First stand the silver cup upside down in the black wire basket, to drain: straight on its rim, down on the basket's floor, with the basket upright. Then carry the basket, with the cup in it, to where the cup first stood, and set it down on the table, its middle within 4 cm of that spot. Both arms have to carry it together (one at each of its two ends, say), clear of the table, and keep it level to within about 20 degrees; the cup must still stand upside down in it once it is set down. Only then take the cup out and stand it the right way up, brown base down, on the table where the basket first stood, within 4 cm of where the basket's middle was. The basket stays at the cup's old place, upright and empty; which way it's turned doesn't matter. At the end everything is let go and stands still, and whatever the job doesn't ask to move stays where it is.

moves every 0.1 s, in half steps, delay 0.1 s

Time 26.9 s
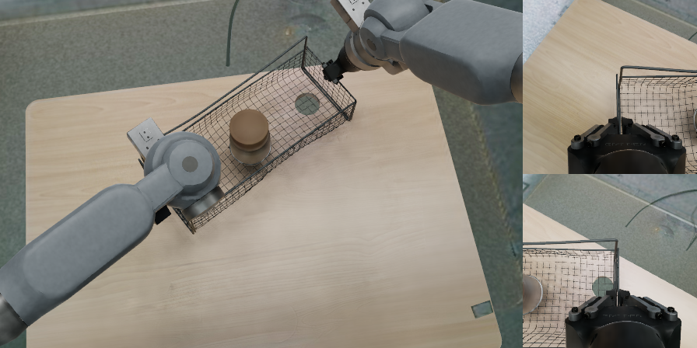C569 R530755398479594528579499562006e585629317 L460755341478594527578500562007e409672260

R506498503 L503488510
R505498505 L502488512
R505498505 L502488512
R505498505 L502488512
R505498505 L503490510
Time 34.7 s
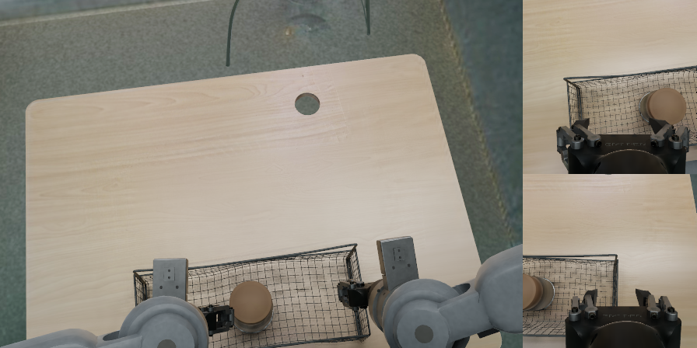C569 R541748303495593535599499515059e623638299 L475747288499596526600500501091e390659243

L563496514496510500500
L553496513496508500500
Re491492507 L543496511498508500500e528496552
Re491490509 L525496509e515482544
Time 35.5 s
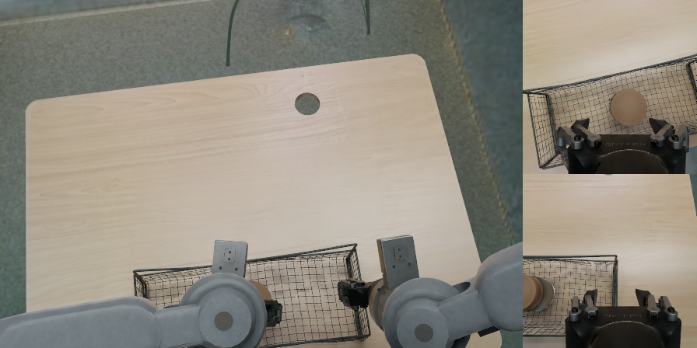C569 R541748303495593535599499515059e622637300 L491746290502598521600500491091e401663260

L517496508e511468542
L513498510500504500500
L516498504
L516498504
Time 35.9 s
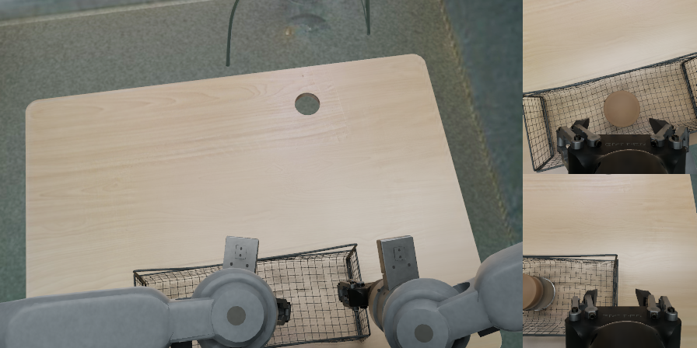C569 R541748302495594535599499515059e622636300 L494746290502598520599500489091e403660265

Re491494507 L509496505e507478525
Re491494507 L503498504e503476521
L501496506
L504498502
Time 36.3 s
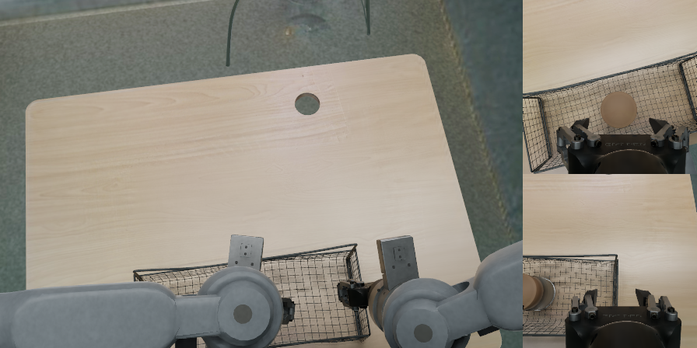C569 R541748302495594535599499515059e621636301 L495746290502598520599500489091e404658268

L503498504
L503498504
L502498502
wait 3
L501518504
L503536508
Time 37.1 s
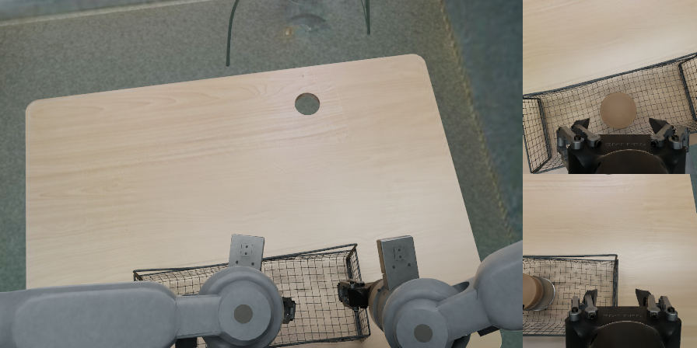C569 R541748302495594535599499515059e621635301 L496746291503598521599499489091e405658268

L497550506
L498546504e509498511
L498540504e508494513
L497530508
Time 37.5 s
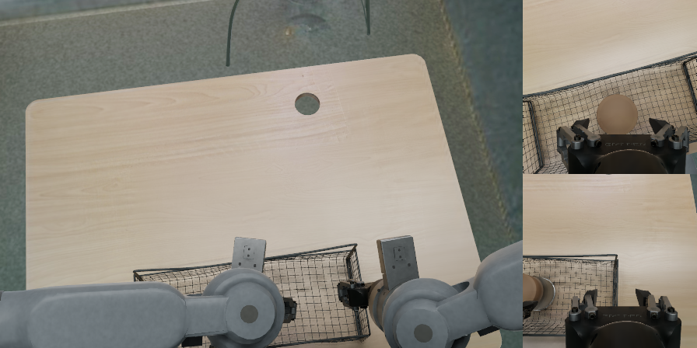C569 R541748302495594535599499515059e621635301 L497755292503598521599499488091e406659269

L495520505
L498518500
L500518500
L498518500e505494511
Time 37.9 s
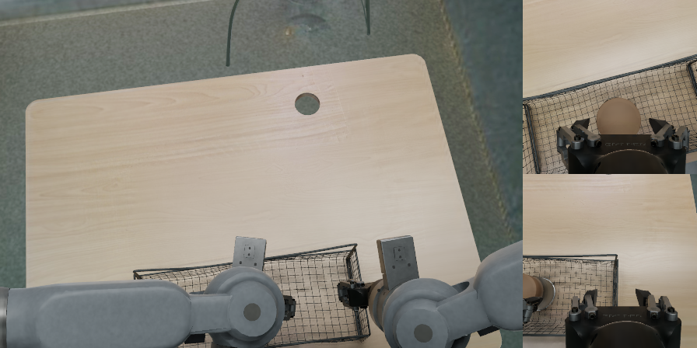C569 R541748302495594535599499515059e621635301 L496758294503598521599500489091e408659270

L498518500e505492511
L498516504
L498516504
L498510502498500500464
